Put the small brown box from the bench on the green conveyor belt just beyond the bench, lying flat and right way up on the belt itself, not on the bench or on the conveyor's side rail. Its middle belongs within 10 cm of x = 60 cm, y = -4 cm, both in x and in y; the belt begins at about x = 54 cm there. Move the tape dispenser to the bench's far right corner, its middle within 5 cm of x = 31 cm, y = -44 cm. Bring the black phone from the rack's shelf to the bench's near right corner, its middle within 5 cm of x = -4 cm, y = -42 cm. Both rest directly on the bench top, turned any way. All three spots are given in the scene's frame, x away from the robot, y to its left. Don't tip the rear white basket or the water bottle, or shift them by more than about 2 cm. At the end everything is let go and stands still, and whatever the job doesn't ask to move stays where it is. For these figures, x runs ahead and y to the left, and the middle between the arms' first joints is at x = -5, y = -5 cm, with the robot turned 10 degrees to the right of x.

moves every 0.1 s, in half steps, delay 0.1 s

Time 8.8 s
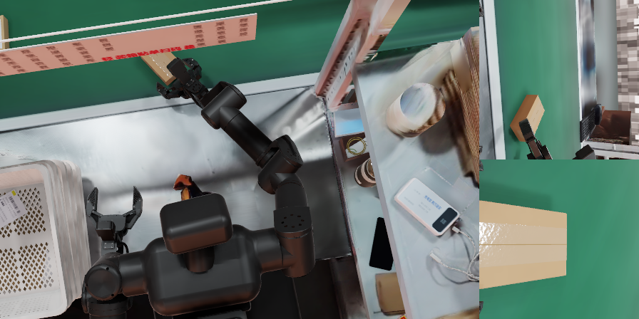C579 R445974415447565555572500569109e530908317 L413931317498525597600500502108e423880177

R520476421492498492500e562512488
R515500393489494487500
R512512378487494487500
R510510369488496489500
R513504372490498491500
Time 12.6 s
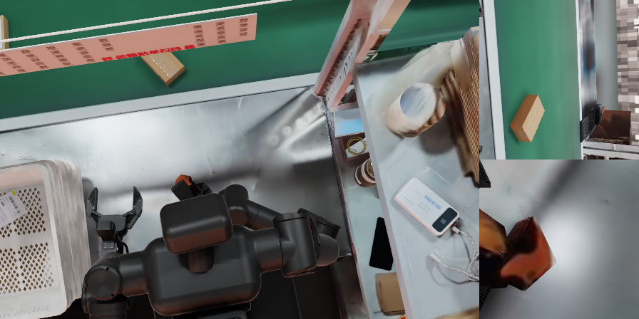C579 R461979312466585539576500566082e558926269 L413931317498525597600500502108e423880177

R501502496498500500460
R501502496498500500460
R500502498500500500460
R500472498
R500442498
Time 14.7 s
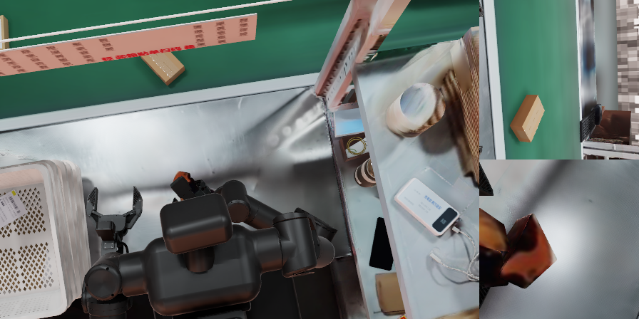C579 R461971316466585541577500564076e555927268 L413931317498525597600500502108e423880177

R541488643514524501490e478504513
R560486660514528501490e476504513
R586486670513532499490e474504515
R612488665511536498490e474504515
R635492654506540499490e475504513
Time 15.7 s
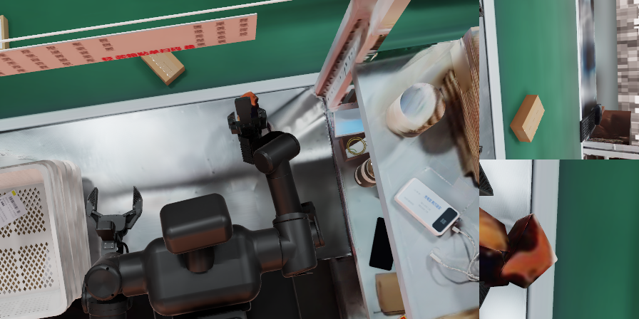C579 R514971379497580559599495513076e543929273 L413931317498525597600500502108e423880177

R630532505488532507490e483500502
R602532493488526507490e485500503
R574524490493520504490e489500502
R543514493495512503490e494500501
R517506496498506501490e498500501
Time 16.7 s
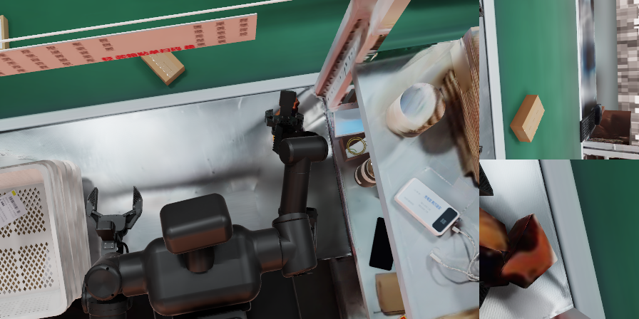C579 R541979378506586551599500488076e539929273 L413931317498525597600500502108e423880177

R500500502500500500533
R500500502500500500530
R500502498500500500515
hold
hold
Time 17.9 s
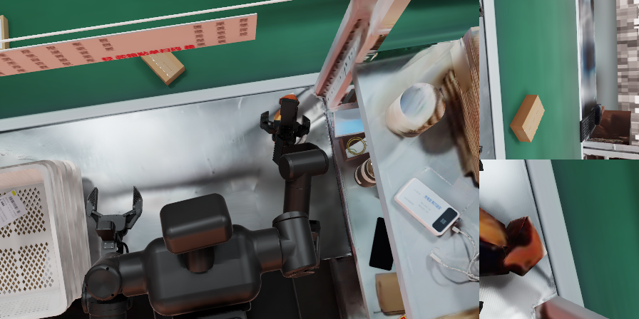C579 R542967375507576564599501487109e542929261 L413931317498525597600500502108e423880177

R565504388496506499500
R580514387490508500500
R580514387489510502500
R577514389489510502495e542442399
R580514387489510502495e551428397
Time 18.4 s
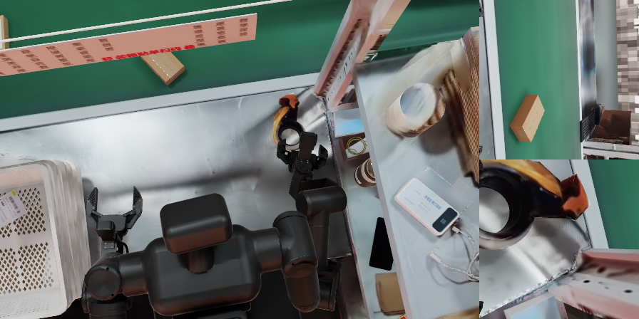C579 R556966349509577563598503482108e552920233 L413931317498525597600500502108e423880177

R584516384488510499494
R580516385488510499500
R578514387487510501500e531400411
R578514385487510501500e535388418
R575516390486508499500
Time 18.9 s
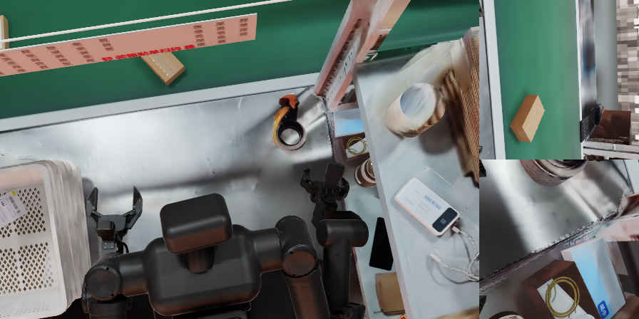C579 R574968324511582556597504474102e560900211 L413931317498525597600500502108e423880177

R565516398488508499500
R550508425492506500500e516420465
R540508442494504501500e528428478
R522506468
R508504483
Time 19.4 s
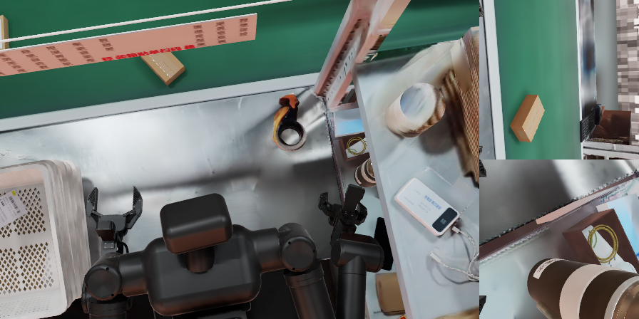C579 R586971306513586550595503470102e564881200 L413931317498525597600500502108e423880177

hold
hold
R502500500e500504502
R508504502499498498500e498508501
R516508500497494495500e497512503
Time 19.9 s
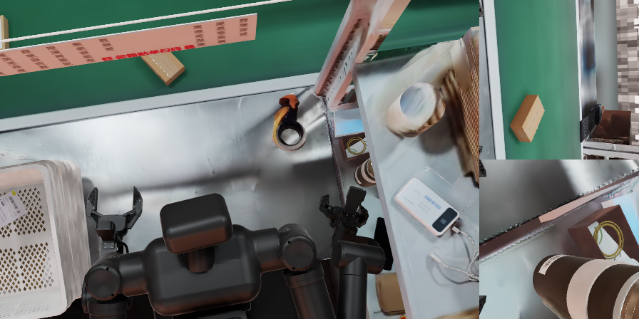C579 R587971304513586549595502470102e564880200 L413931317498525597600500502108e423880177

R522512501497490493500e495518505
R530516497497488493500e490520506
R535520492496488493500e488524506
R543522483492488492500e490528510
R548524478488488491500e489534512
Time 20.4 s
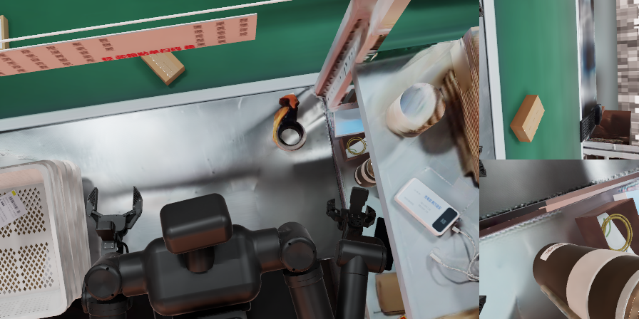C579 R593975302514587547598495481102e563884201 L413931317498525597600500502108e423880177

R554526471485492492500e489536514
R556526464483494494500e488536516
R558524454483498494500e486536515
R555520449482502496500e484536517
R552516444480506499500e485536519
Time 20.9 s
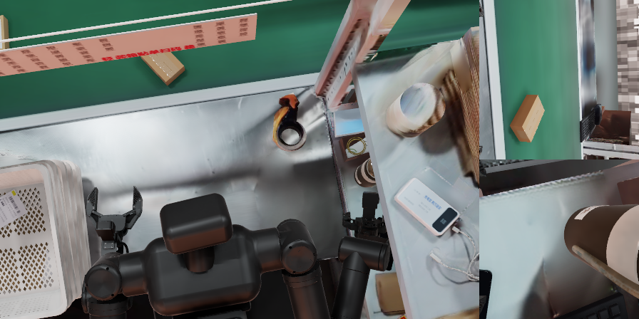C579 R607981292517593534598486489102e560892204 L413931317498525597600500502108e423880177

R548512443482510500500e487536522
R543508446484514500500e485534519
R533506444485516501500e485530519
R527500453487516501500e488528518
R521500455489516504500e488524516
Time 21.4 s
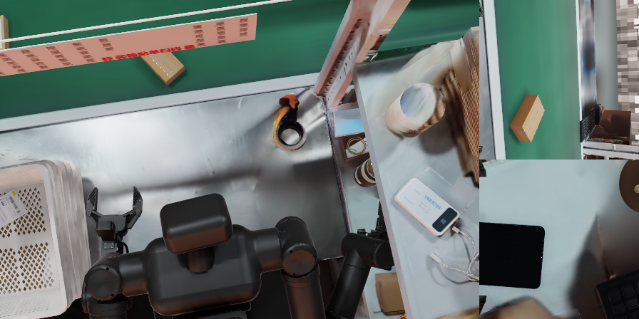C579 R619983276519597516597484483102e557900209 L413931317498525597600500502108e423880177

R514500466493514503500e490522516
R511500472495512503500e491518512
R505500479495510503500e493514511
R505500489498508500500e496508507
Re497504503
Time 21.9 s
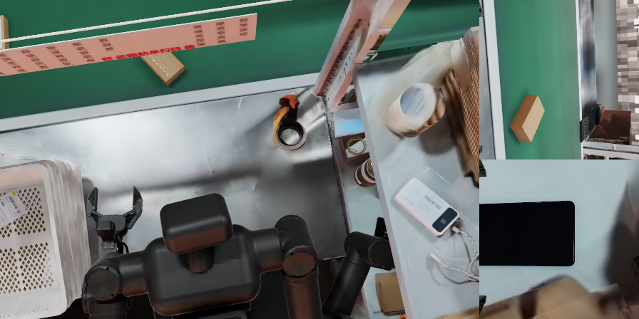C579 R622982268519598508595484474102e555904211 L413931317498525597600500502108e423880177

hold
hold
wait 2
R501508504501500502500e503504505
R504530511502498509500e504516517
R505556515505496515500e505530532
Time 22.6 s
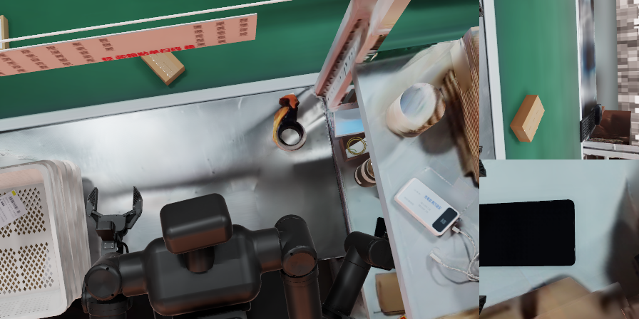C579 R622984268517598508595485473102e555905213 L413931317498525597600500502108e423880177

R502570519506498520500e505538542
R496568516504498519500e505536542
R496546516503498513500e505524532
R498520508503500507500e503512515
R501504502
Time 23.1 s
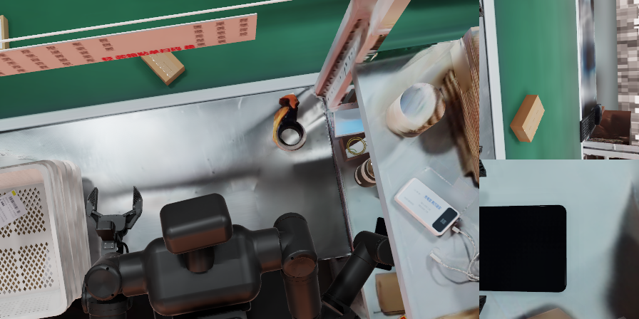C579 R621997272503599512597500475102e555911220 L413931317498525597600500502108e423880177

hold
hold
hold
R500500500500500500460
R500500500500500500460
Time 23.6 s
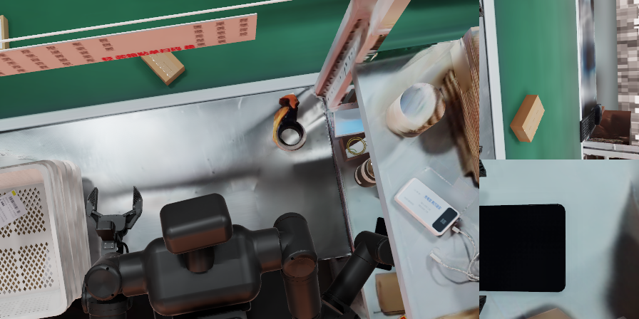C579 R621997272503599512597500475100e555912220 L413931317498525597600500502108e423880177

R500500500500500500460
R500502502500500500460
R500502502500500500460
R500500500500500500460
R498500500500500500460
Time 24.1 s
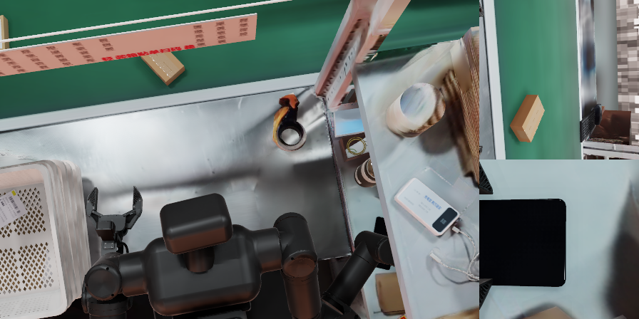C579 R622997272503599512597500475079e555912220 L413931317498525597600500502108e423880177

R500468500498500491490
R500434500494502482490
R502414500495502478490
R500414500495500478490e509470469
R500448498497500487490e511476478
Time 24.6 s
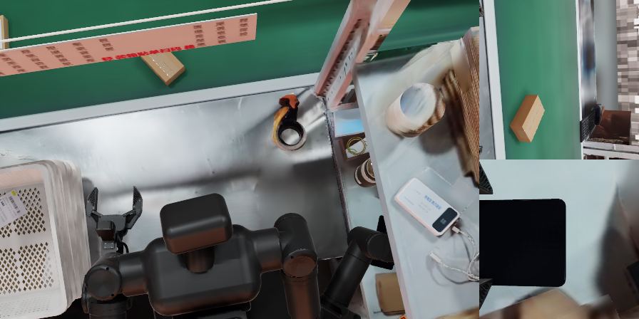C579 R622985272515598509596488473079e554910217 L413931317498525597600500502108e423880177

R502480500
hold
hold
R502498499
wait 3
R471500510500490502490
R442500519499482504490
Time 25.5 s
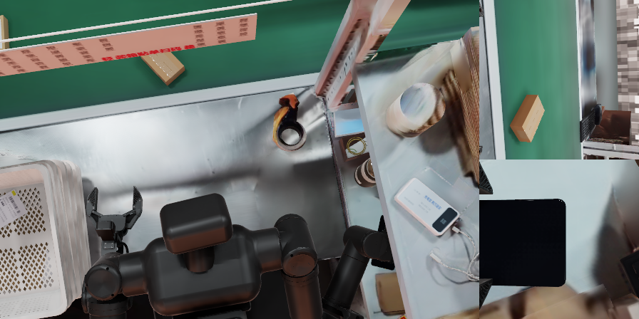C579 R621981273518598508595484475079e555906214 L413931317498525597600500502108e423880177

R405502529500472510490
R386502533500468510490
R375502535500464510490
R373502536497464512490
R376502537497464512490
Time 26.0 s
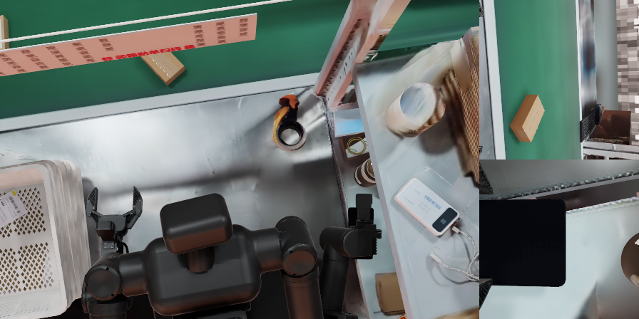C579 R597981281509599511600491500079e554901209 L413931317498525597600500502108e423880177

R378502538500464510490
R392502531500468510490
R403502527500472510490
R427510522499480506490
R441518517499484506490
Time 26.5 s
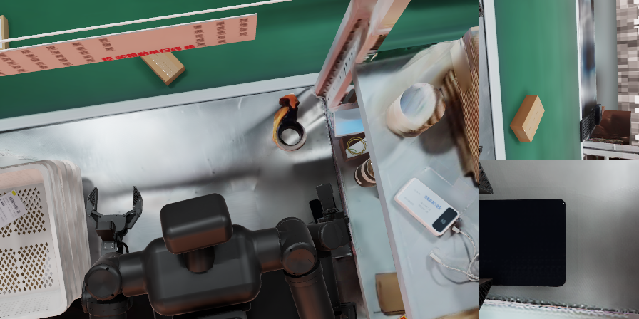C579 R571981289499599512596498526079e560899209 L413931317498525597600500502108e423880177

R466522515501490504490
R486524507
R496516501
R496506501
R497502503
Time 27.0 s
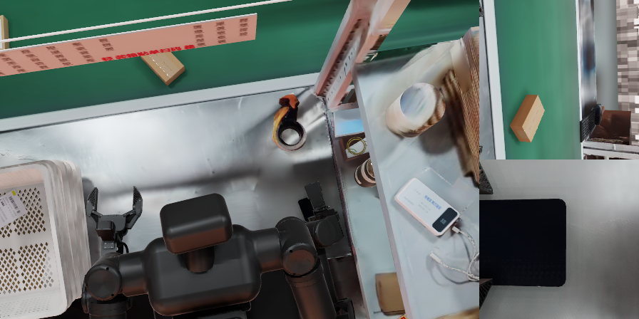C579 R566985290497599511595500532079e560901211 L413931317498525597600500502108e423880177

R497502503
R496502501
hold
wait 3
R500500500500500500523
R500500500500500500523
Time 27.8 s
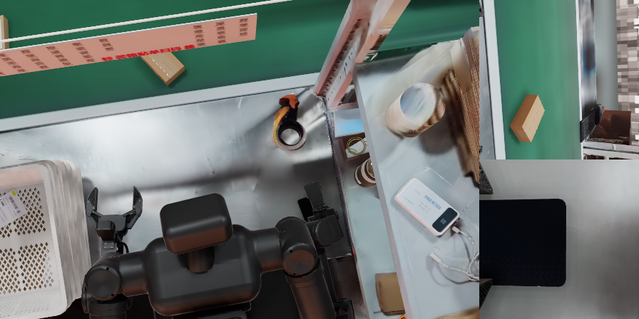C579 R565985291496599512595500532079e560901211 L413931317498525597600500502108e423880177

R500500500500500500521
R500500500500500500510
hold
hold
hold
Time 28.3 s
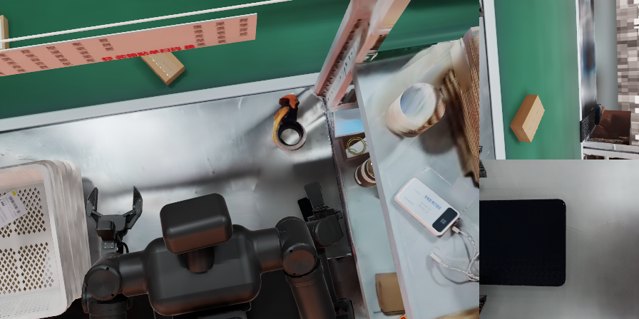C579 R565985291496599512595500532101e559900210 L413931317498525597600500502108e423880177

hold
R500470498508500502500
R501440496515500506500
R508426485515502506500
R512424484516502504500
R511454488510502502500
R517482488
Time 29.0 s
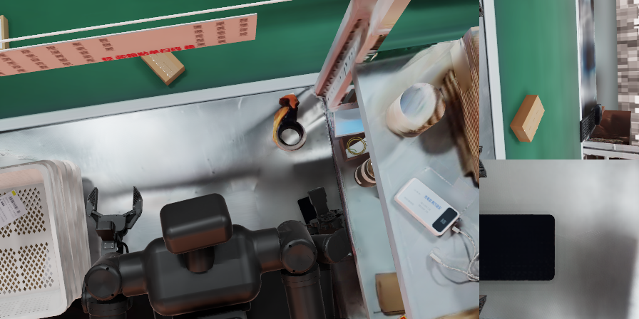C579 R564972291491597524595501532101e553890201 L413931317498525597600500502108e423880177

R508498494
R503500497
hold
hold
hold
